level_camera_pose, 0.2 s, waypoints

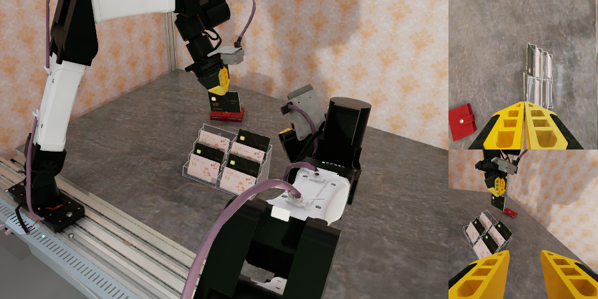R 146 382 624, -13 20 97, 91 -37 20, 40. L -4 413 854, 45 85 -27, -47 -3 -88, 0. Camera 617, 0 57 82, 100 0 0
R536595406487520597591463520040 L499603463545585473453497412000

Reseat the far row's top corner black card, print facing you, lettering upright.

R536595404485522597584451524040 L495606462534590474449495414000
